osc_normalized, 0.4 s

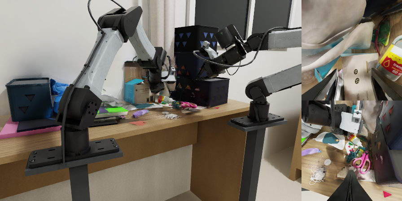R 207 -196 156, 79 31 -53, 37 -93 1, 0. L 447 -102 82, 76 -33 -56, -61 -3 -80, 57. Camera -485 322 251, 89 -38 -23, -40 -92 0

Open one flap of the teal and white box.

[0.000, 0.000, 0.000, 0.000, 0.000, 0.000, 1.00, -0.039, -0.005, 0.019, -0.002, -0.001, -0.014, -0.15]
